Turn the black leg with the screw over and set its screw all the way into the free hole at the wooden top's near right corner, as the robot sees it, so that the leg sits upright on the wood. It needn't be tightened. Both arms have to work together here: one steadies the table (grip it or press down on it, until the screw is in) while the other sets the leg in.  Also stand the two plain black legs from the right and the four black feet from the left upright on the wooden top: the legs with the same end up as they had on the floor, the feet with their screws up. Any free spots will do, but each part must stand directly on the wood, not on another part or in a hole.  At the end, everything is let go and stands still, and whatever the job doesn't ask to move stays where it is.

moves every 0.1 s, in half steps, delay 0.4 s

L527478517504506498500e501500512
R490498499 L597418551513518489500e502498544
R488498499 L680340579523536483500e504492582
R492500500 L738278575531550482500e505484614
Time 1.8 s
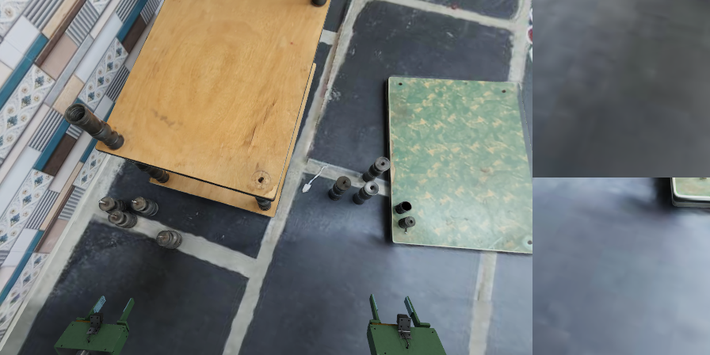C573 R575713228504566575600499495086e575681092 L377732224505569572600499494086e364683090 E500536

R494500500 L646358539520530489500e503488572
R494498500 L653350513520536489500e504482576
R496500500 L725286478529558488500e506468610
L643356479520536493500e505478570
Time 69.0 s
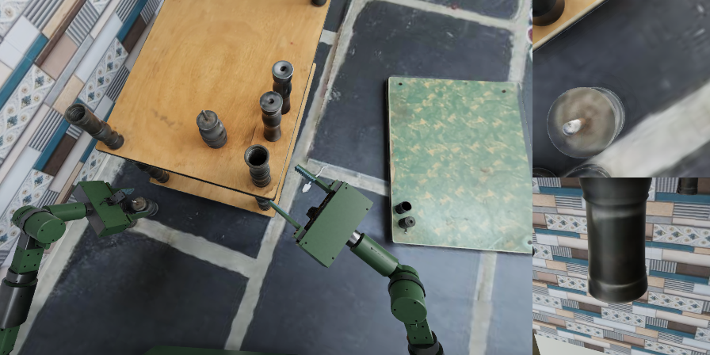C573 R503640289422490562438500421085e589675171 L390716296536589529561501421085e352670195 E500536

hold
hold
L504520508e504500504
L517562521e513496513
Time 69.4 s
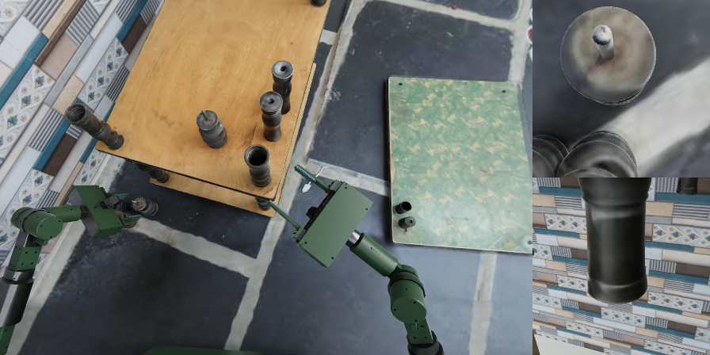C573 R503640289422490562438500421085e589675171 L383723295534590526562500421085e349669194 E500536

L523590527e517494521
L517574519e515496517
L506532506e506498508
L500504502
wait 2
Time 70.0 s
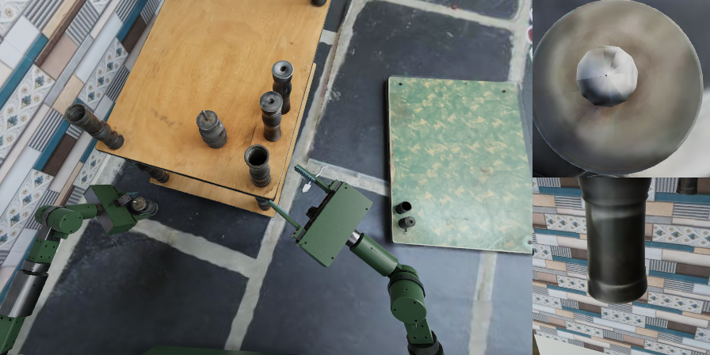C573 R503640289422490562438500421085e589675171 L386736299534590526562500421085e351669196 E500536

hold
L502500500500500500460
L500500500500500500460
L500500500500500500460
L500500500500500500460
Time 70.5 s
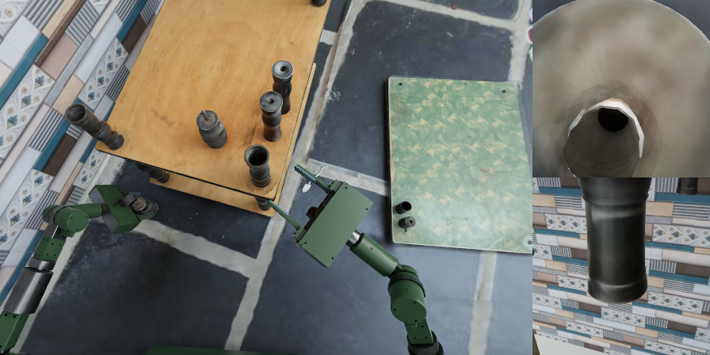C573 R503640289422490562438500421085e589675171 L387738299534590526562500421085e352669197 E500536

L500500500500500500460
L500500500500500500460
L496490496
L494478494
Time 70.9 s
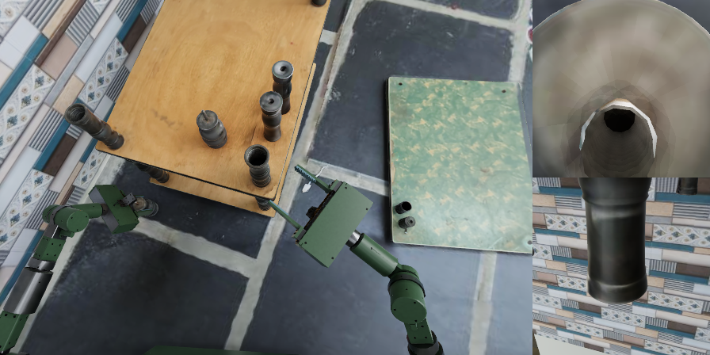C573 R503640289422490562438500421085e589675171 L387738299534590526562500421054e352669197 E500536

L492476492
L494480494
L496490498
hold
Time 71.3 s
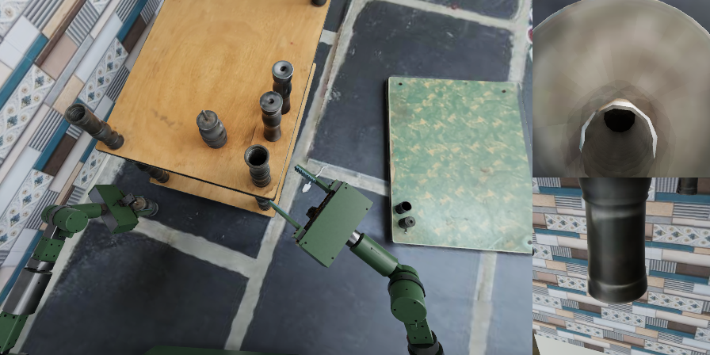C573 R503640289422490562438500421085e589675171 L387737299534590527561500421054e352669197 E500536

hold
hold
L508486502e500498502
L532442508500500494490e503492514
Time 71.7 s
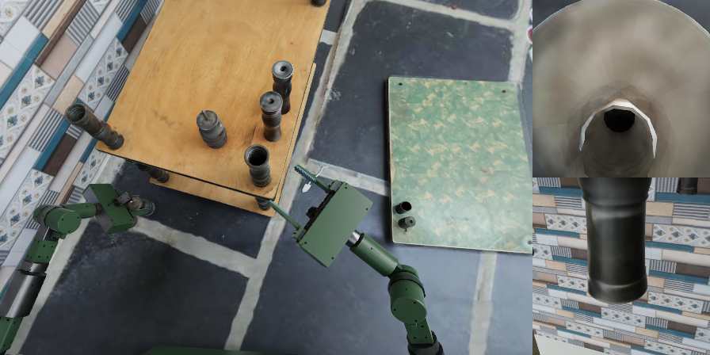C573 R503640289422490562438500421085e589675171 L386733299534590527561500421054e350668197 E500536

L561388509497500488490e503484530
L580340504495500486490e506476544
L590308490495504486490e507468554
L584294466496508490490e507462558
L573294438498508496490e509458558
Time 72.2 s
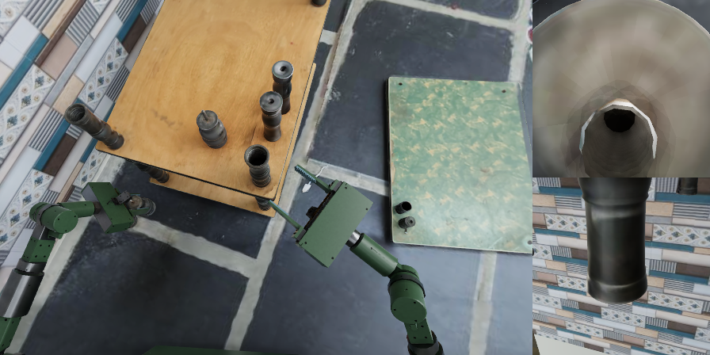C573 R503640289422490562438500421085e589675171 L390725299537589526562497422054e351667199 E500536

L552310419498508502490e507456558
L530336408500510508490e507454556
L510366411503508512490e506456550
L496398422505506512490e506462540
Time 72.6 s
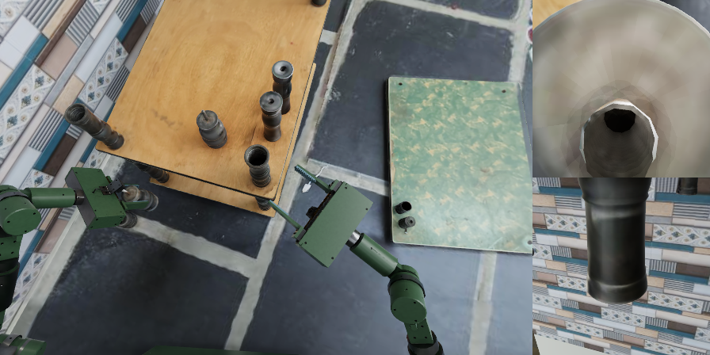C573 R503640289422490562438500421085e589675171 L408684293545587521560488421054e352660210 E500536

L489428440507504512490e505470530
L490462466504502508490e503482516
L496488490e500494506
hold
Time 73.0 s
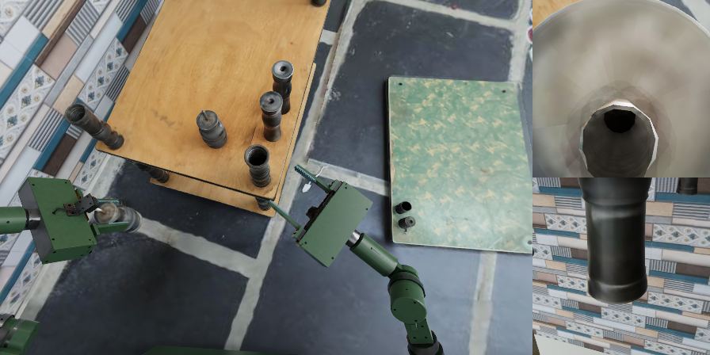C573 R503640289422490562438500421085e589675171 L413651275541589519556492418054e353651220 E500536

hold
hold
hold
L502498506e502498502
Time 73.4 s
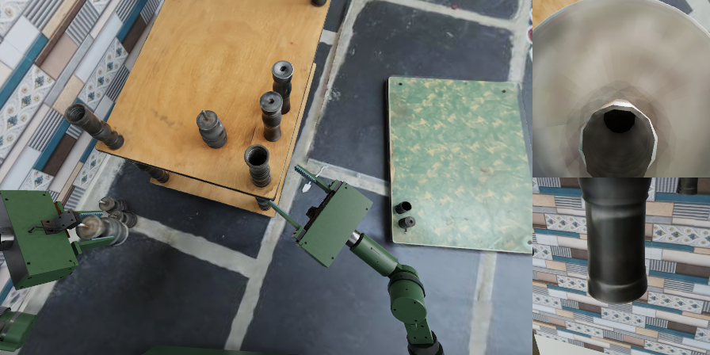C573 R503640289422490562438500421085e589675171 L412644268537591520555496417054e354648224 E500536

L511496521500498498490e508494508
L522494541498496496490e517488515
L533494560498496494490e525480523
L540492578500496494490e531474527
L544492590500494494490e538468532
L549494598500492496490e542460534
L549496602500494498490e544454536
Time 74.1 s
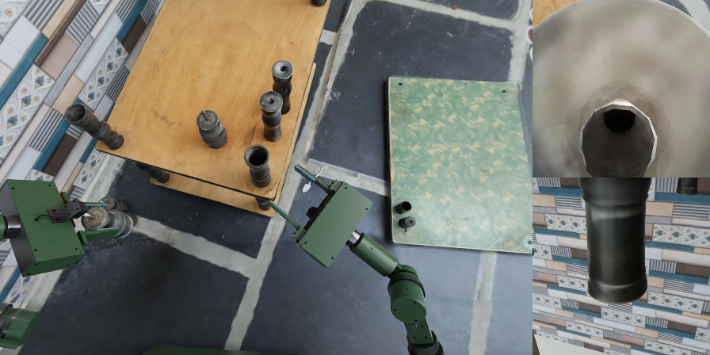C573 R503640289422490562438500421085e589675171 L415643274538590520557494418054e357645226 E500536

L547498604500494498490e546452536
L543498602502494500490e548448534
L541502596502494502490e547448530
L536506588502494504490e545448528
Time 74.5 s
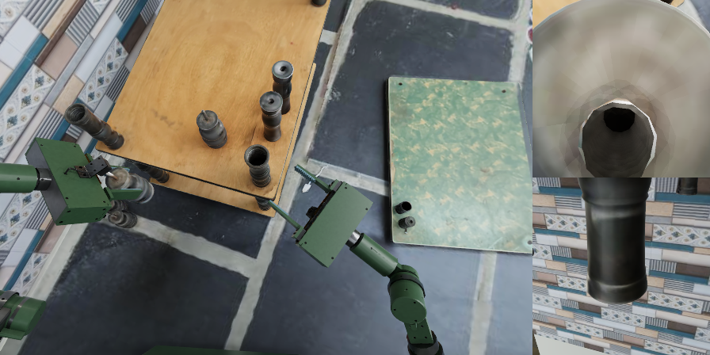C573 R503640289422490562438500421085e589675171 L425642294541589521560492420054e365638233 E500536

L530506577504496506490e543450522
L523508567504498506490e539454518
L519508555502498506490e533456516
L514506541502498506490e529464513
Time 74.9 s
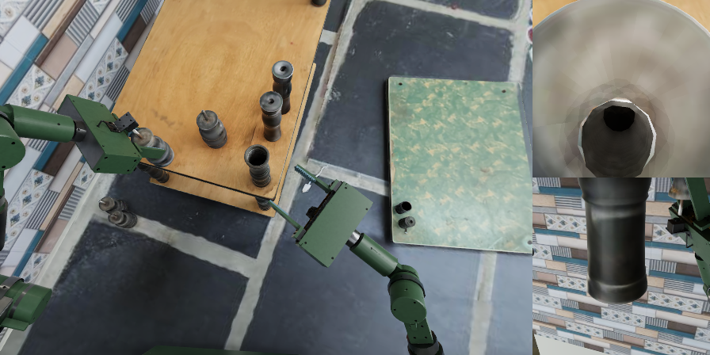C573 R503640289422490562438500421085e589675171 L434643316539589524564493423054e374628240 E500536

L511502529502500504490e520474507
L507502518502500502490e512484503
L502500506e504496502
hold
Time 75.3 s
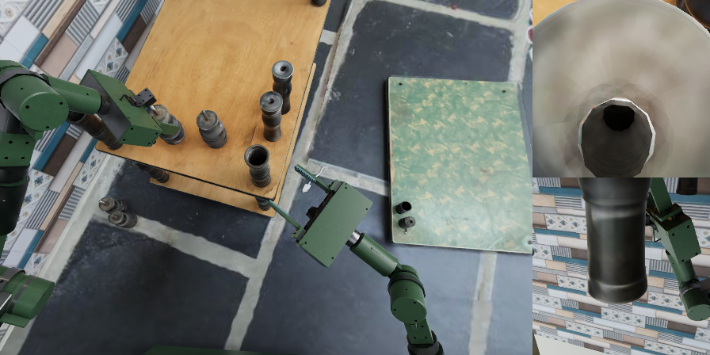C573 R503640289422490562438500421085e589675171 L439645329535590527565498424054e382619243 E500536

hold
hold
hold
L500502500
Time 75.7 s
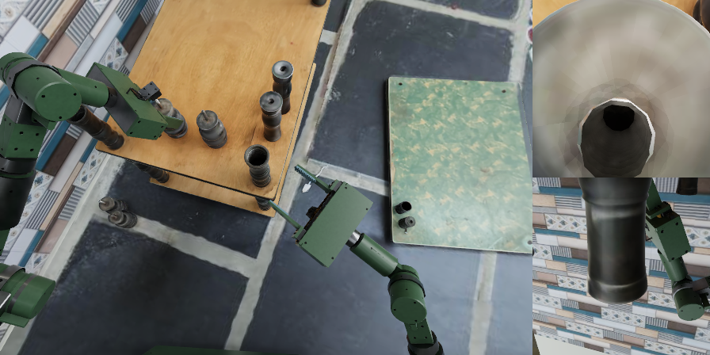C573 R503640289422490562438500421085e589675171 L440645333533590528565500424054e384616244 E500536

L500506500
L500508500
L500508500
L500508500
L500508500
L498506502
L500508500
L500508500e512506495
L500508500e512506495
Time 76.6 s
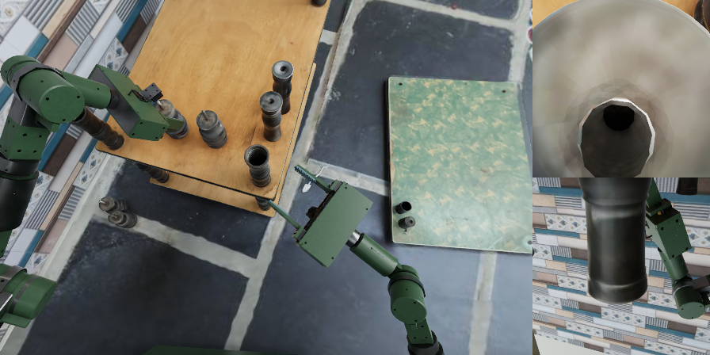C573 R503640289422490562438500421085e589675171 L440646333533590528565500424054e385617244 E500536

L500506500
L500502500500500500532
L500500500500500500532
L500500500500500500524
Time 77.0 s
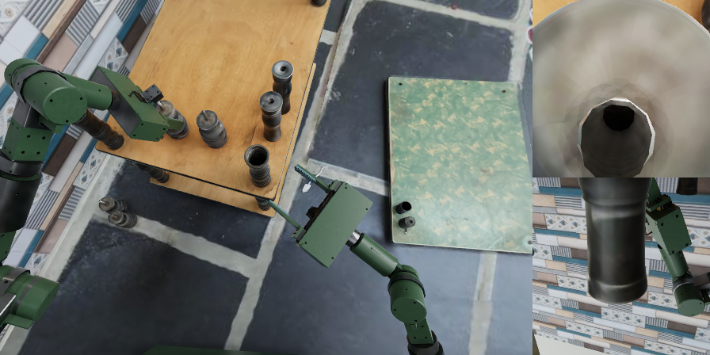C573 R503640289422490562438500421085e589675171 L440648333533590529565500424054e385618243 E500536

hold
hold
hold
hold
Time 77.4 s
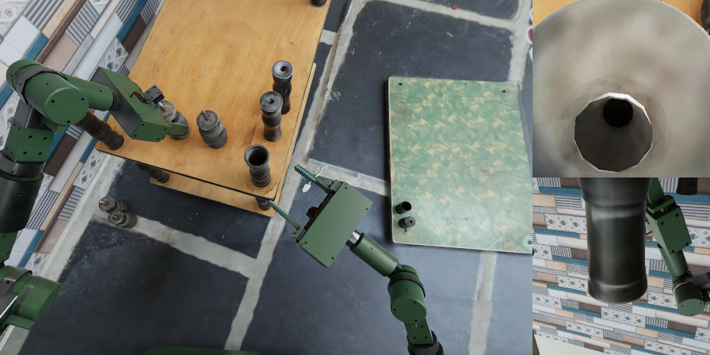C573 R503640289422490562438500421085e589675171 L440648333533590529565500424083e386618243 E500536

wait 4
L498500498500498502500e500500500
L492500490500494506500e500510496
L483500479500488510500e500524492
L474498467503482512500e497536486
L468494457505478512500e495546482
L463490448507472512500e495550478
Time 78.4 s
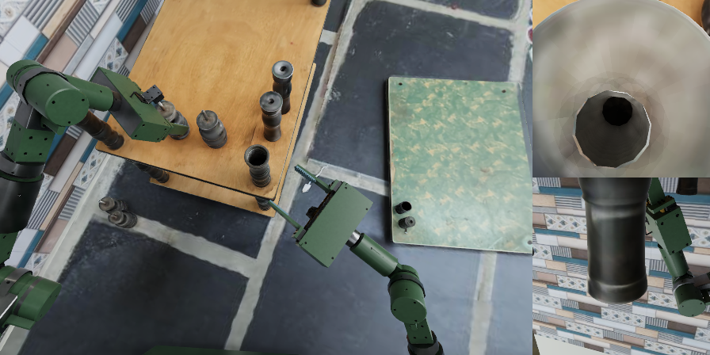C573 R503640289422490562438500421085e589675171 L440648333532590529566501425085e386619243 E500536

L457488440509466512500e495554474
L455482432512462509500e495556470
L450482422514458503500e492558466
L450480418514458497500e492558464
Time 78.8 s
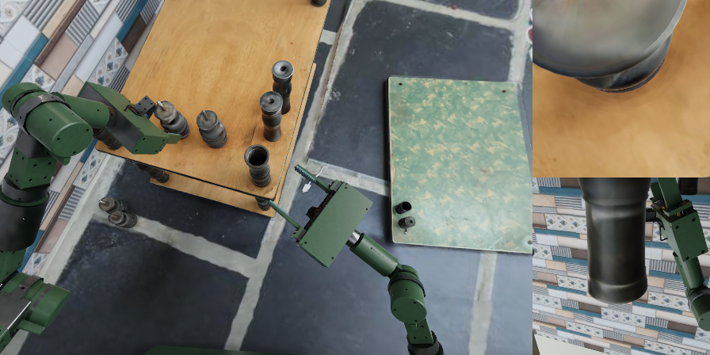C573 R503640289422490562438500421085e589675171 L434646325520591536576508436085e385627240 E500536

L448480416514458495500e494552466
L450482416514460491500e494548466
L454488422512464489500e494542468
L461492434510470490500e497534472
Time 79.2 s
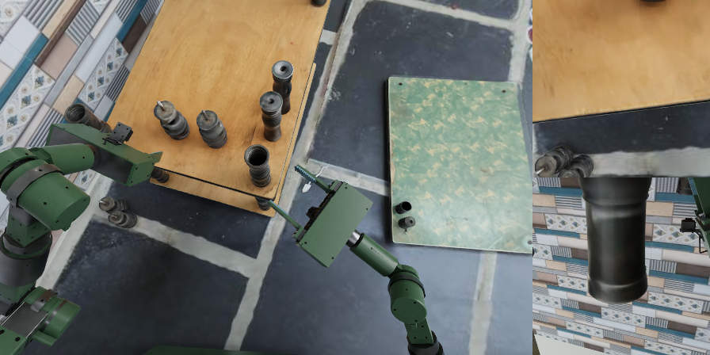C573 R503640289422490562438500421085e589675171 L424642310503588547591517463086e384638233 E500536

L472496451508478492500e497524480
L485496471504486494500e497514488
L493500488502494498500e500504496
hold
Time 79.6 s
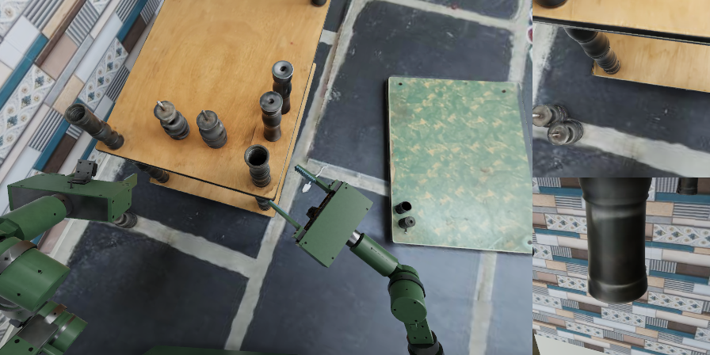C573 R503640289422490562438500421085e589675171 L414639293494583555599512492086e383648227 E500536

hold
hold
hold
L496510504500496498500e498506494
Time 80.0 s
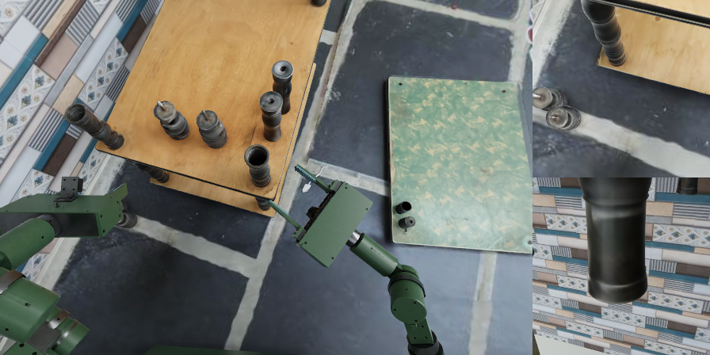C573 R503640289422490562438500421085e589675171 L411638287492582556600509501086e382651224 E500536

L481544515502482496500e487526477
L461586528506466494500e474550451
L441624531510456496500e462568426
L423656524514450499500e453580404
L410676508518452503500e448580384
L405682491520460509500e446574370
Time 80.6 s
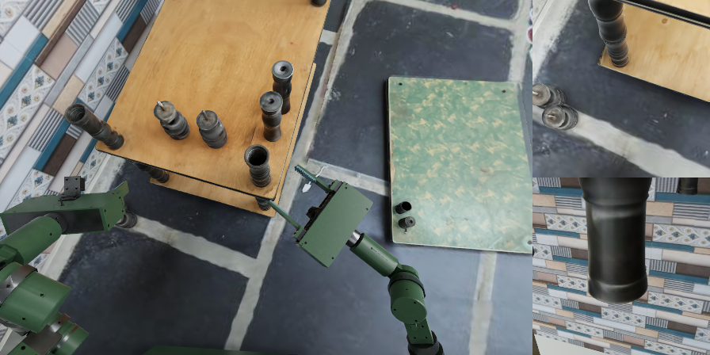C573 R503640289422490562438500421085e589675171 L408645290488581557599506511086e380655220 E500536

L408680470523470513500e443562365
L422670454523482513500e445548365
L439654441517494513500e450534372
L459630438512502509500e459520392
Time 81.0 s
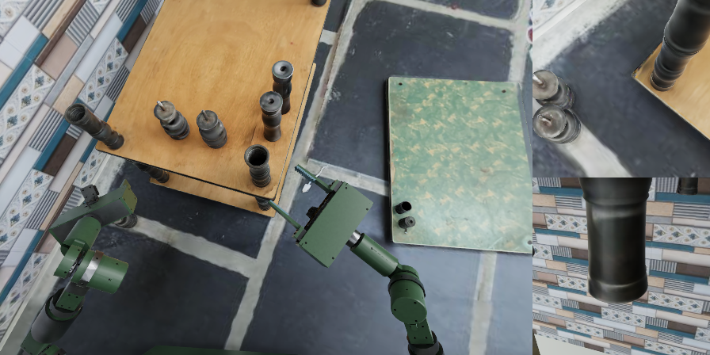C573 R503640289422490562438500421085e589675171 L391678295468574560588501547086e370670200 E500536

L475598445508506506500e468510417
L488558463502504504500e482504451
L495522484e495502482
L500504498
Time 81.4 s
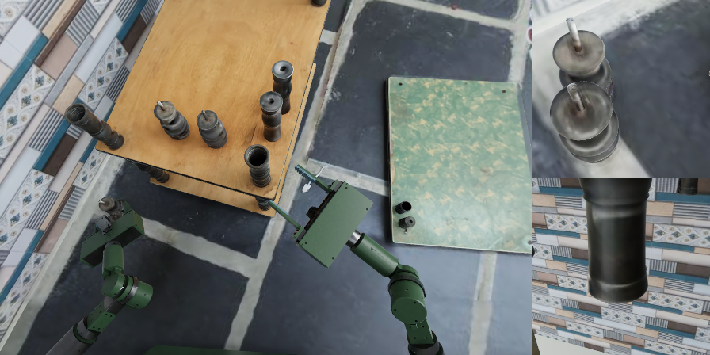C573 R503640289422490562438500421085e589675171 L376711286455560566582499557086e360680174 E500536

hold
hold
hold
L491516516e506500502
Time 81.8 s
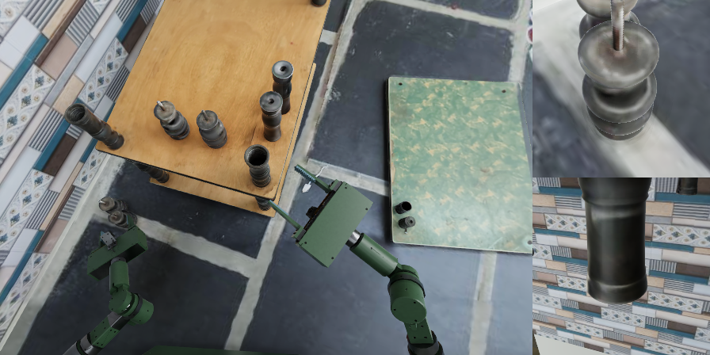C573 R503640289422490562438500421085e589675171 L373722279455558568583500555086e356681164 E500536

L472556545502500502500e522502509
L463588556e535504514
L470578537498500498500e531502511
L489536515e514500503
L498506504
hold
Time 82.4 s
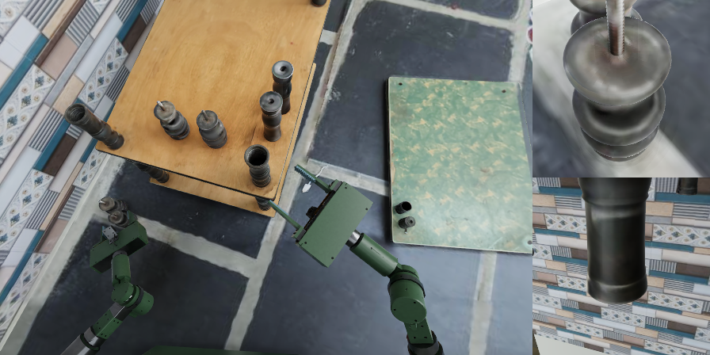C573 R503640289422490562438500421085e589675171 L369730286454556569583501555086e359682165 E500536

hold
hold
L500500500500500500460
L500500500500500500460
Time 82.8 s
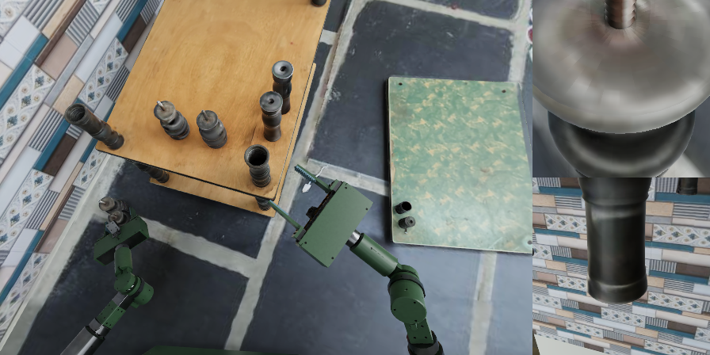C573 R503640289422490562438500421085e589675171 L366738289455558568583500556086e362682166 E500536

L500500500500500500460
L500500500500500500460
L500500500500500500460
L500498500500500500460
L502488496
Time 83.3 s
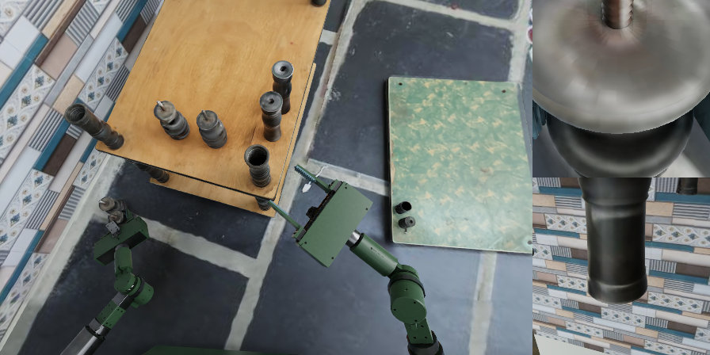C573 R503640289422490562438500421085e589675171 L366738289455558568583500556058e362682166 E500536

L504478492
L506476490
L506480492
L502490496
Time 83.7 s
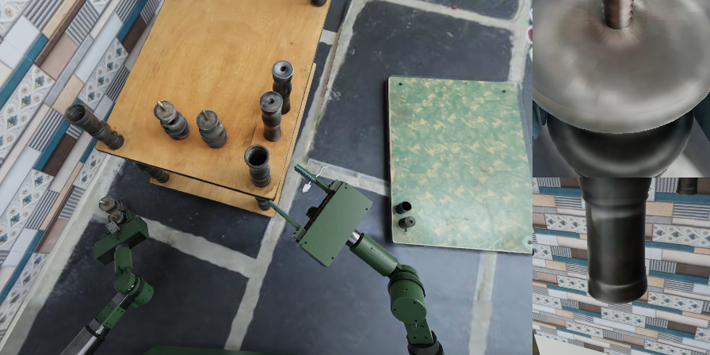C573 R503640289422490562438500421085e589675171 L366737289455558568583500555057e362682166 E500536

hold
hold
hold
hold
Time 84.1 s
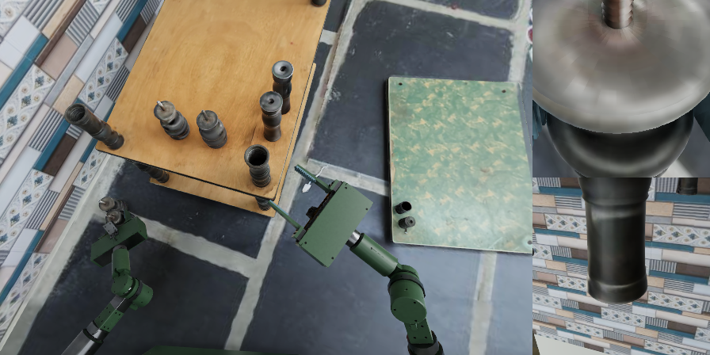C573 R503640289422490562438500421085e589675171 L368732288455557568583500555057e362682165 E500536

L512484507502502500490e502500506
L547440526504506500490e513498525
L588382544504510500490e526494549
L622334548504516498490e537490570
L644302535506524496490e544484582
L655284515504530496490e548476592
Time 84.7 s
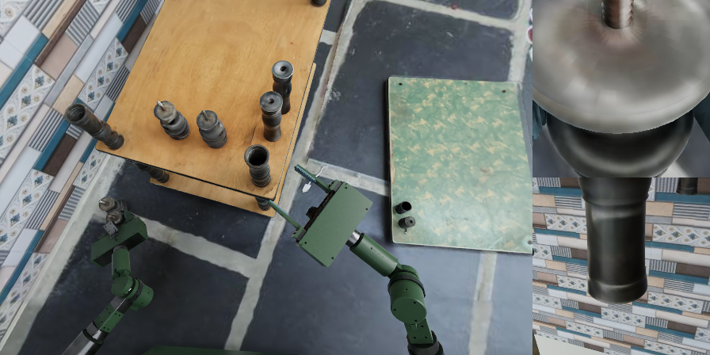C573 R503640289422490561438500421085e589675171 L370729288455557569584500554057e363682166 E500536

L648284487502536496490e553468596
L636294463502542498490e550462592
L615326444500542504490e548460582
L589358440500540506490e543462568
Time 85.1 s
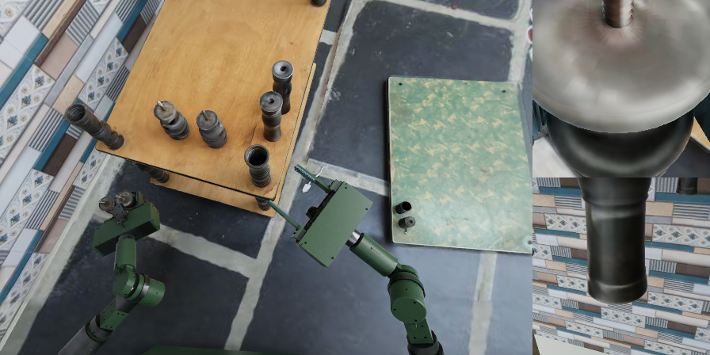C573 R503640289422490561438500421085e589675171 L397693296467556576591498541057e371679180 E500536

L562396447502532506490e530468551
L534440466502520502490e517480529
L511478489500506502490e507492512
L502496498
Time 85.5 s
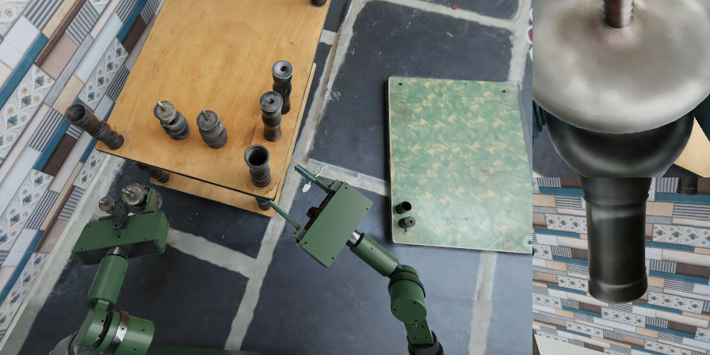C573 R503640289422490562438500421085e589675171 L424652287491556583599500511057e381672198 E500536

hold
hold
hold
L511500517500504500490e498496506
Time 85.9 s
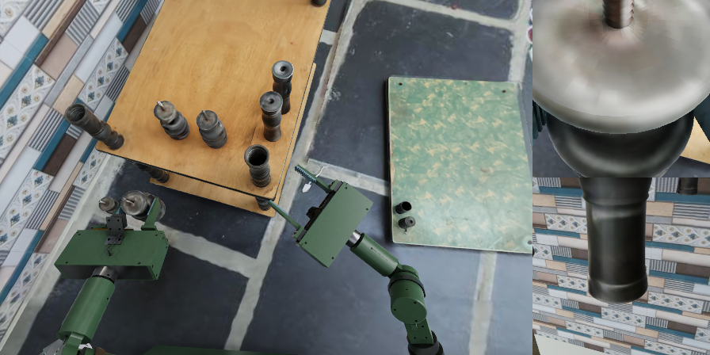C573 R503640289422490562438500421085e589675171 L431642281500555583600502499057e385668205 E500536

L535502558500512504490e497484522
L557506601500520506490e498470542
L566508627498524502490e498460552
L558510629496524496490e500456552
L543504610496518492490e500460544
L525502569498510492490e501474528
